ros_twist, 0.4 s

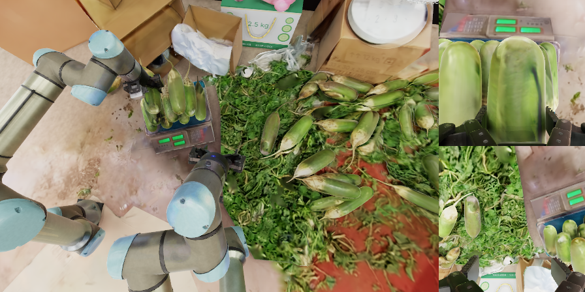R 368 -366 429, 48 -1 -88, 2 100 0, 87. L 588 -26 275, 3 2 -100, -39 92 1, 70. Camera 278 -426 1029, 17 11 -98, 16 -98 -8

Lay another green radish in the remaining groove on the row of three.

right_twist: {linear: {x: 0.000, y: 0.000, z: 0.000}, angular: {x: 0.00, y: 0.00, z: 0.00}}
right_gripper: {position: 0.087}
left_twist: {linear: {x: 0.002, y: 0.004, z: -0.098}, angular: {x: 0.00, y: 0.00, z: 0.00}}
left_gripper: {position: 0.046}
